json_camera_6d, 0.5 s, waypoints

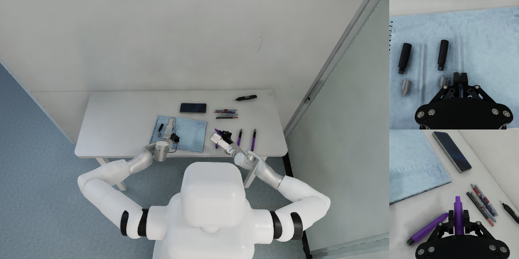R 139 23 1287, -36 -50 79, 57 -78 -24, 14. L -118 32 1340, 16 -29 95, 98 19 -10, 4. Camera 1179, 1 -54 -84
{"right": {"position": [0.139, 0.023, 1.287], "rotation": [-0.737, -0.366, -0.568, 0.573, -0.784, -0.239], "gripper": 0.014}, "left": {"position": [-0.118, 0.032, 1.340], "rotation": [0.152, -0.938, -0.310, 0.976, 0.193, -0.103], "gripper": 0.004}}

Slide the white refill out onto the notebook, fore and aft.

{"right": {"position": [0.175, 0.033, 1.303], "rotation": [-0.441, -0.762, -0.475, 0.892, -0.431, -0.137], "gripper": 0.000}, "left": {"position": [-0.116, 0.038, 1.348], "rotation": [0.137, -0.944, -0.300, 0.979, 0.174, -0.102], "gripper": 0.000}}
